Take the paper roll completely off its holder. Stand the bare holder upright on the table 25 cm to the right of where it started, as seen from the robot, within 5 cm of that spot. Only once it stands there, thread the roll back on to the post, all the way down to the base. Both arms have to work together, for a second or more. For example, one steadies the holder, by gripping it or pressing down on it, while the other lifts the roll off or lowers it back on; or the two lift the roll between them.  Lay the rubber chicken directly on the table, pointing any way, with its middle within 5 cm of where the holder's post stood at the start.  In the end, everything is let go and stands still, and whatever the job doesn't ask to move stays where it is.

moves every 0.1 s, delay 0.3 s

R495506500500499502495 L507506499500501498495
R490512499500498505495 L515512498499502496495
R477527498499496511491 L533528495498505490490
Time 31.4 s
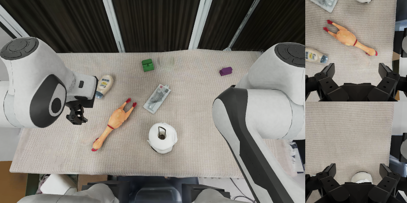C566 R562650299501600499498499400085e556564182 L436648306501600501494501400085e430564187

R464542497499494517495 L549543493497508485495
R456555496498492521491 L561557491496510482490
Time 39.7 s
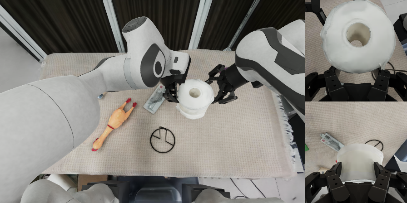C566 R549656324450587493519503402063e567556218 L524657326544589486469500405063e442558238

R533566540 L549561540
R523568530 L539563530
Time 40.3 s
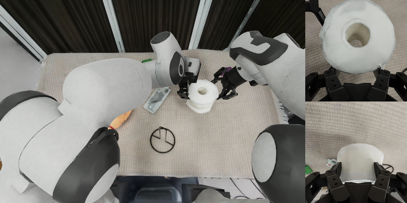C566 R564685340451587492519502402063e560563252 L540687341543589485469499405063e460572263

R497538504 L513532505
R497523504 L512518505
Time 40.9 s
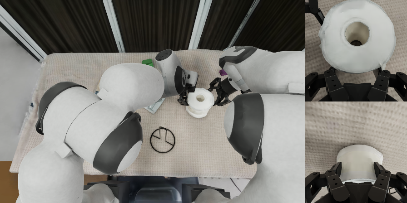C566 R567709342453588490520500402063e557573268 L542709343543589485469499405063e467582273

R494502503 L509500504
R494502503 L509500504
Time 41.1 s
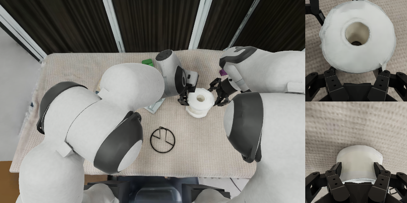C566 R567709342452587491519500402063e557573269 L542710343543589485469499405063e467583273

R494502503 L509500504
R494502502 L509500503
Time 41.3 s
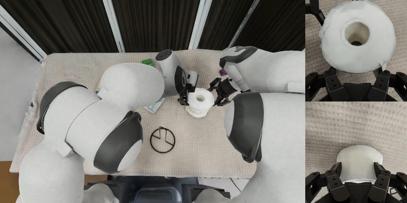C566 R567709342452587491519500402063e557573269 L542710343543589485469499405063e467583273

R494502502 L509500503
R494502502 L509500503
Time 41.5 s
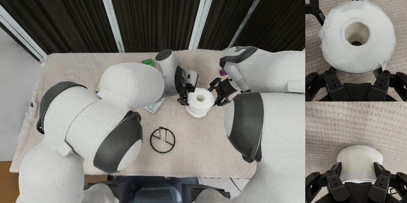C566 R567709342452587491519500402063e557573269 L542710343543589485469499405063e467583273

R498501502 L504499504
R502500502 L500497504
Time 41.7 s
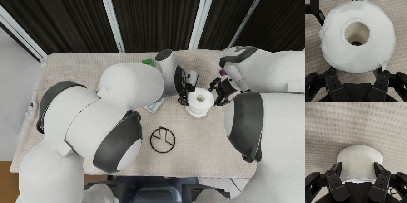C566 R567709342452587491519501402063e557573269 L542710343543589485469499405063e466583273

R511494501 L485494502500497499500
R520489500 L471490499500495501500
R524471499 L449485491499489504500
R526455497 L431479481497484508500
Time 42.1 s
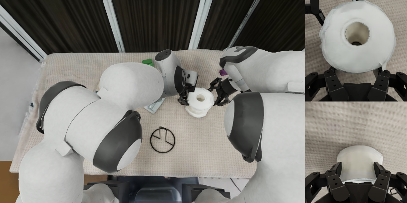C566 R567709342452587492519501402063e557573269 L542709343544589485470499405063e466583273

R518438490498501499500 L416473469496478511500
R508426483497503497500 L409468461495474513500
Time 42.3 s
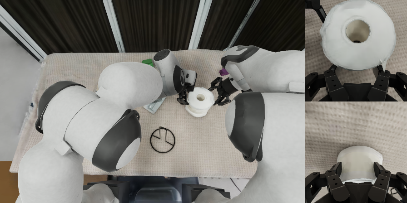C566 R568708343451587492518501402063e558573269 L540710344544589486472499404063e465582273

R488423471496508493500 L406466456495473514500
R472426460496512490500 L405467453494473515500
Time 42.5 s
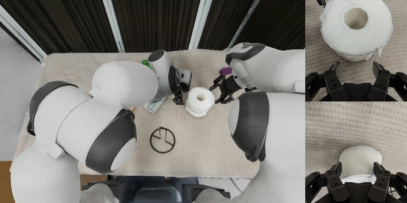C566 R571704344450586493518502402063e559572267 L533709344543590488479497402063e463579271

R457434448496514488500 L406470452495472515500
R449442441497516486500 L408474453495472515500
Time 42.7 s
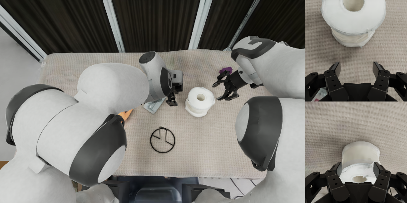C566 R572694345451587493517502401063e560568262 L522706340540591491492493401063e459573266

R446450437498517485500 L409481452495472514500
R445455436499518485500 L410488451495472514500
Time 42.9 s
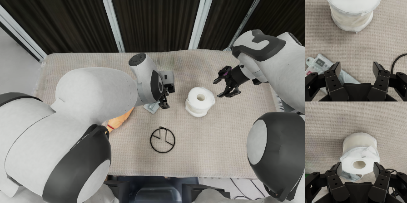C566 R568683343455589494512499401063e561563252 L510702336535594493506490401063e454567259

R446460436499518485500 L411496451495472514500
R448464438499518484500 L411501452495472514500
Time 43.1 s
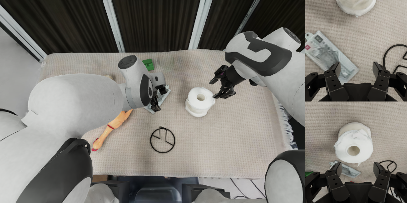C566 R559675337460592495504496400063e561558238 L497699331529596495520488403063e449563252

R450472440500518483490 L412504453495472513495
R452479441500518483490 L412505454496472513495
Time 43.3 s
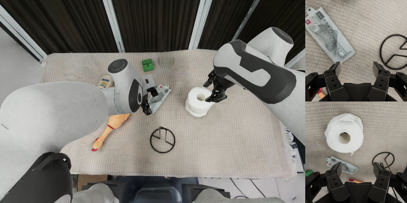C566 R549668329466594496496494400063e563556224 L485698326523597495534487407063e444560246

R453488441500519482484 L414505454496472512495
R453495441499519482492 L416505454496472512500
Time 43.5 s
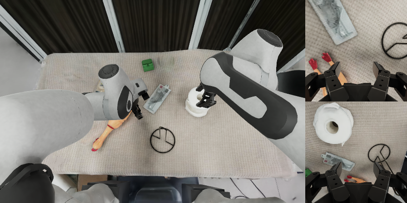C566 R538662321471596497488493401062e564556213 L473699320516599495547488413063e439558241

R456499444499518482490 L427503458497476511500
R459501448500517482500 L438502462498479509500
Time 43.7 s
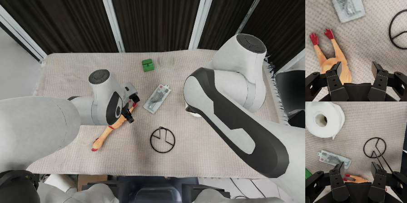C566 R528658314477597499479494402053e564557204 L461700315511599494560489421058e436557238

R473502460501515485500 L459500471499485507500
R485501471501512487500 L475498478499491504500
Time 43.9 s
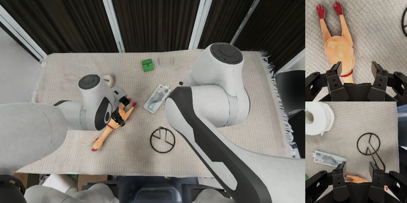C566 R518657305484599499471494404045e563558198 L449702310506600492570491429058e433556235

R502501484501509491500 L487497483500495503500
R512499494501507493500 L493497486500497502500
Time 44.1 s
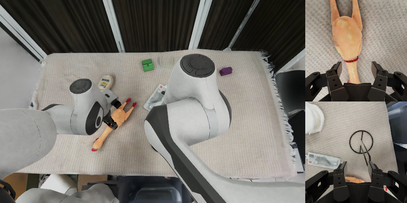C566 R506657296492600498463496407042e561559194 L439703306502600491578493438058e431556232

R517498499502506495500 L493497487500498502500
R517497501502505495500 L494497487500498502500
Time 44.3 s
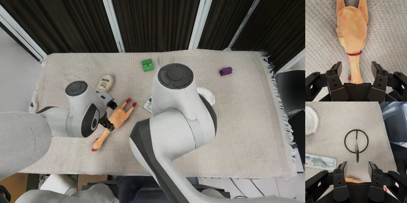C566 R503658293495600498461497408042e561560193 L437703305502600491580493440058e431556231

R517497501502504495500 L494497487
R517497501502504495500 L494497487
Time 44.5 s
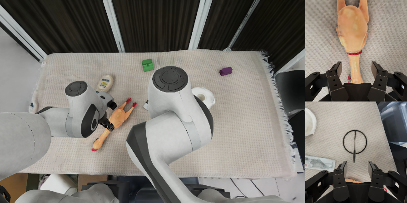C566 R502658292496600498459497409042e561560193 L437703305501600491580493440058e431556231

R516497501502503496500 L494496488
R512498500502502497500 L495496491
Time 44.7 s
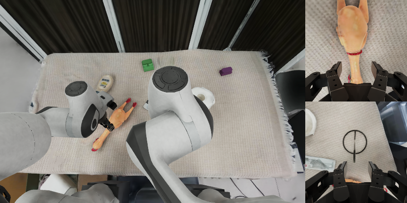C566 R503658292496600498459497409042e561560193 L437703305501600491580494441058e431556231

R508499500 L497496495
R505501499 L498498498
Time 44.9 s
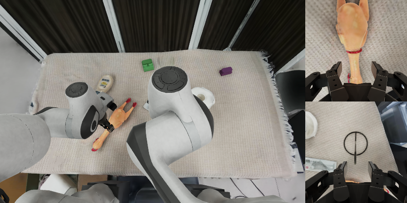C566 R504658292498600499457498410042e561560192 L437703303500600491581494441058e430556229

R502502499
R500502499
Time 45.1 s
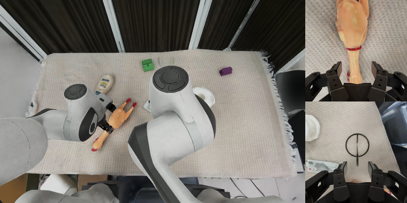C566 R506657292500600500456500410042e561560191 L436703302500600491581495442058e430556227

L500502501
L500502502
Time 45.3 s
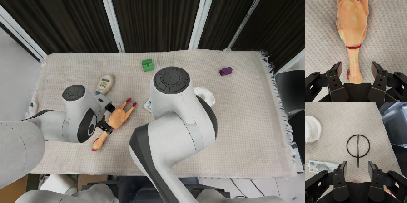C566 R507657292500600500456500410042e561561190 L436702301500600492581495442058e429556226

L500502502
L500501502
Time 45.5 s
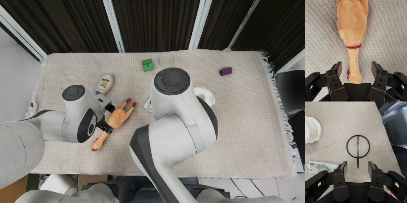C566 R507657292500600500456500410042e561561190 L436702301500600492581495442058e429556225

L500501502
L500501502
L500501503
L500501503
L500501502
L500502502
L500502501
L500503501
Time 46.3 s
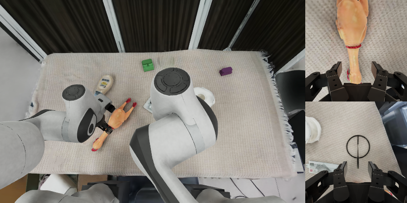C566 R507657292500600500456500410042e561561190 L436702301500600492581495442058e429556225

L500503500
L501502500
